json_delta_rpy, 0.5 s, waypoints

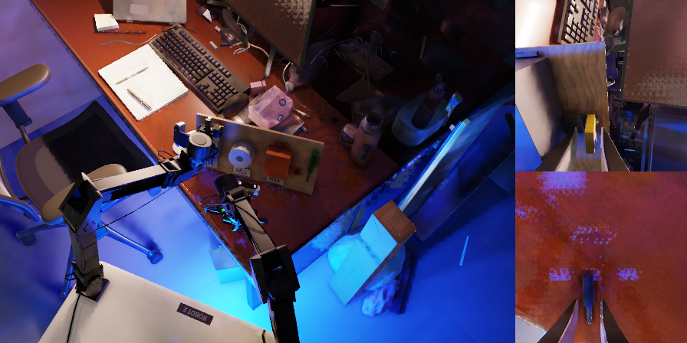R 334 -22 33, 24 2 -97, 11 -99 1, 23. L 519 137 184, 93 10 -34, 35 -4 94, 23. Camera -153 -269 1244, 47 19 -86, 37 -93 0

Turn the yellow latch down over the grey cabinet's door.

{"right": {"position": {"x": -0.1, "y": 0.0, "z": -0.1}}, "left": {"position": {"x": 0.1, "y": -0.4, "z": 0.6}, "rotation": {"roll": 0.0, "pitch": 0.4, "yaw": 0.0}, "grip": 0.00}}
